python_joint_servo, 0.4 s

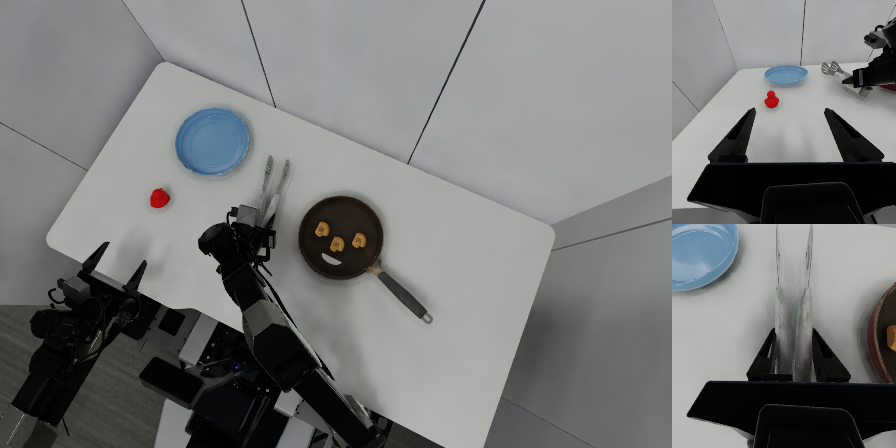R joints 62 138 -99 8 -39 33, 355 103 30, 81 16 -56, 21 -98 2, 43. L joints 0 2 -1 1 -1 3, 125 329 100, 100 -1 -7, -1 -100 -5, 97. Camera 230 -167 939, 20 10 -97, 43 -90 -1
right.servo_j([1.074, 2.401, -1.736, 0.141, -0.682, 0.568])
right.gripper.move(0.043)
left.servo_j([0.004, 0.033, -0.010, 0.014, -0.023, 0.046])
left.gripper.move(0.097)

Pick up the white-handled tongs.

right.servo_j([1.074, 2.393, -1.722, 0.119, -0.684, 0.568])
right.gripper.move(0.039)
